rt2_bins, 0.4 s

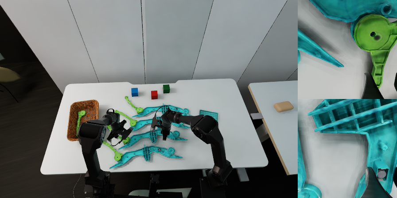R 294 -68 32, 0 0 -100, 97 -24 0, 30. L 285 240 44, -6 4 -100, -79 60 8, 30. Camera -147 49 1095, 56 -2 -83, -6 -100 -2

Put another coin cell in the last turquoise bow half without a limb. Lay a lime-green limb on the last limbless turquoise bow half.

0 124 108 167 128 128 128 176 112 172 174 141 127 138 175
